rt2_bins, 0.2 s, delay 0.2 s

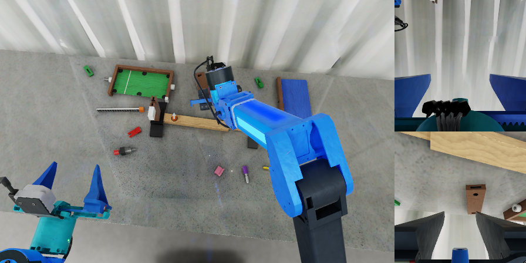R 543 -47 66, 61 9 -79, -16 99 -1, 48. L 246 236 276, 99 -5 -9, 4 100 -5, 84. Camera 138 -2 750, 38 2 -92, 4 -100 0

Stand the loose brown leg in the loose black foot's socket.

0 136 135 125 128 134 132 108 128 128 128 128 128 128 0
